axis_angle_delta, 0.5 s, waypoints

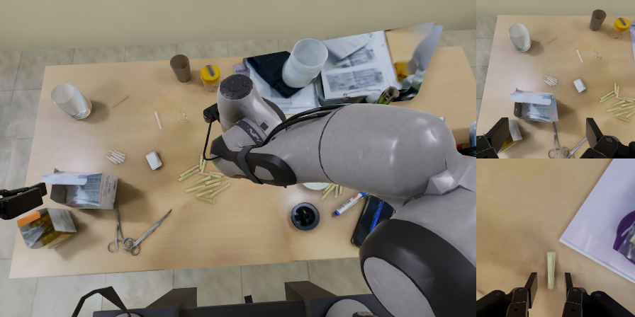R 533 -28 24, -2 -1 -100, 49 -87 0, 36. L 347 364 388, 49 -1 -87, 0 -100 1, 88. Camera 235 -11 839, 31 -2 -95, -6 -100 0

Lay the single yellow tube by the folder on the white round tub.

right position: 0.4 0.3 -1.7; rotation: 0.60 -0.55 -0.58 1.3
